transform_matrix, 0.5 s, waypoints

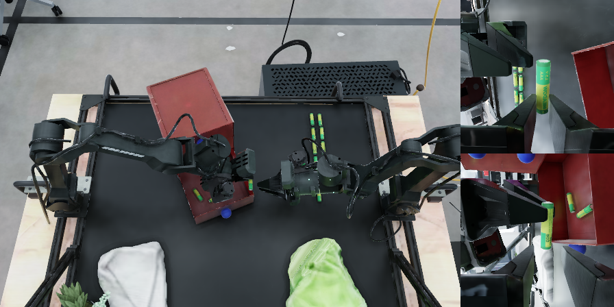R 19 -80 124, 1 97 -25, 1 -25 -97, 22. L 48 -42 121, 3 -76 -65, 0 65 -76, 9. Camera -309 -5 1037, 42 1 -91, 1 -100 -1
right matrix: 1.000 0.005 0.014 0.019 -0.012 -0.248 0.969 -0.080 0.008 -0.969 -0.248 0.124; gripper: 0.022
left matrix: -0.999 -0.002 0.033 0.048 -0.027 0.646 -0.763 -0.042 -0.019 -0.763 -0.646 0.121; gripper: 0.009

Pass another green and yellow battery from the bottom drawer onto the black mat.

right matrix: 1.000 0.004 0.011 0.020 -0.010 -0.236 0.972 -0.074 0.007 -0.972 -0.236 0.124; gripper: 0.023
left matrix: -1.000 0.010 0.021 0.048 -0.009 0.640 -0.768 -0.043 -0.021 -0.768 -0.640 0.123; gripper: 0.000
